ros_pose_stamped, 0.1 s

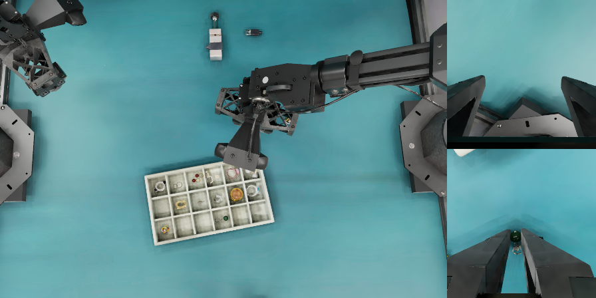R 60 -76 13, 0 -3 -100, 32 95 -2, 7. L 139 314 109, -1 1 -100, -81 -59 0, 63. Camera -152 -8 794, 20 0 -98, -2 -100 0
right_pose: {position: {x: 0.0595, y: -0.0757, z: 0.0125}, orientation: {x: 0.163, y: 0.987, z: -0.013, w: 0.001}}
right_gripper: {position: 0.0071}
left_pose: {position: {x: 0.1389, y: 0.3137, z: 0.1089}, orientation: {x: -0.890, y: 0.455, z: 0.006, w: 0.002}}
left_gripper: {position: 0.0633}

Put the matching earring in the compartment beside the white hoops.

right_pose: {position: {x: 0.0596, y: -0.0727, z: 0.0203}, orientation: {x: 0.162, y: 0.987, z: -0.012, w: 0.000}}
right_gripper: {position: 0.0000}
left_pose: {position: {x: 0.1392, y: 0.3136, z: 0.1090}, orientation: {x: -0.890, y: 0.455, z: 0.006, w: 0.001}}
left_gripper: {position: 0.0635}
